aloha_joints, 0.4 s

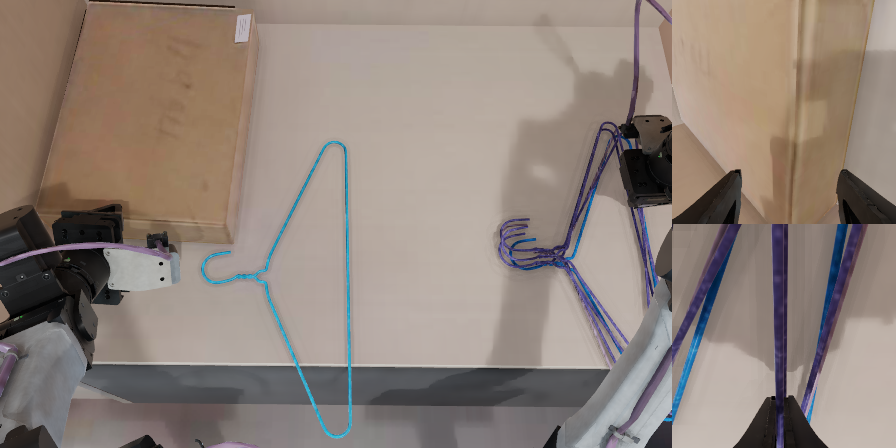R joints -27 134 101 -58 1 -30, 390 -406 33, -2 0 -100, 6 -100 0, 3. L joints 26 73 24 3 21 110, 304 289 110, 74 -4 -67, -67 3 -74, 49. Camera 18 15 836, 38 0 -93, 1 -100 0
[0.452, 1.271, 0.412, 0.058, 0.373, 1.921, 0.55, -0.463, 2.340, 1.762, -1.012, 0.009, -0.523, 0.04]

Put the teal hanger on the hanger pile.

[0.452, 1.271, 0.412, 0.056, 0.373, 1.921, 0.55, -0.466, 2.332, 1.764, -1.014, 0.005, -0.525, 0.36]
